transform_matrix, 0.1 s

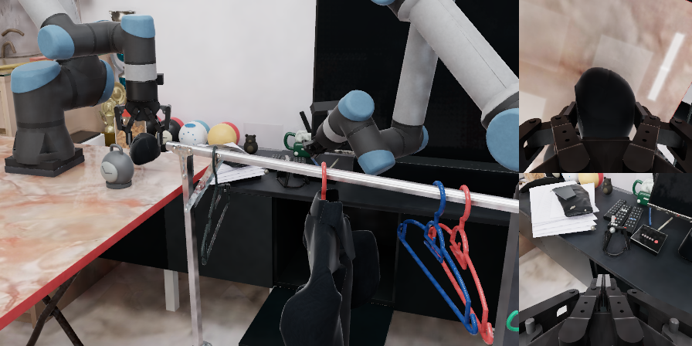R 288 -48 739, 64 45 -62, 57 -82 0, 1. L 37 335 809, 0 1 -100, 31 -95 -1, 60. Camera -1286 -336 1213, 91 26 -32, 27 -96 0
right matrix: 0.505 0.574 0.645 0.288 0.355 -0.819 0.450 -0.048 0.787 0.002 -0.618 0.739; gripper: 0.001
left matrix: 0.950 0.313 0.000 0.037 0.313 -0.950 0.006 0.335 0.002 -0.006 -1.000 0.809; gripper: 0.060

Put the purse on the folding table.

right matrix: 0.505 0.574 0.645 0.289 0.356 -0.819 0.451 -0.048 0.786 0.002 -0.618 0.739; gripper: 0.000
left matrix: 0.950 0.313 0.000 0.037 0.313 -0.950 0.007 0.335 0.002 -0.007 -1.000 0.807; gripper: 0.020
